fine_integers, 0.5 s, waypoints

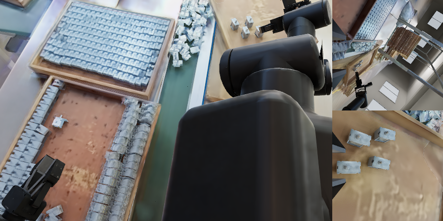R -132 -788 52, 36 -45 -82, -79 -61 -1, 39. L 414 -27 261, -23 -97 -7, -80 15 58, 45. Camera 124 32 830, 9 -41 -91, -98 -22 0
-13186,-78822,5220,24823,-12309,7913,3949,41428,-2722,26131,13829,-9303,5550,4492

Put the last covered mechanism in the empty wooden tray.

-13485,-78768,5474,24807,-12292,7840,4026,41427,-2721,26128,13819,-9305,5554,4594
